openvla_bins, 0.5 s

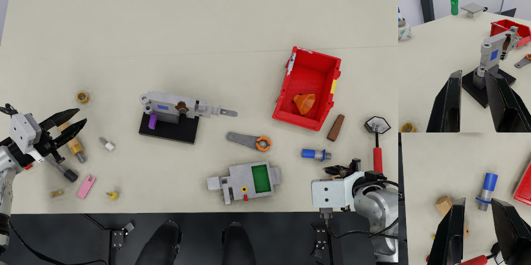R 268 92 735, -28 -11 95, -10 -98 -14, 25. L -233 -29 674, 77 -57 28, 63 75 -21, 22. Camera 823, 0 -26 -97

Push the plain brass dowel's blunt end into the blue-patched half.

155 146 143 120 184 86 79 129 128 127 128 128 128 71
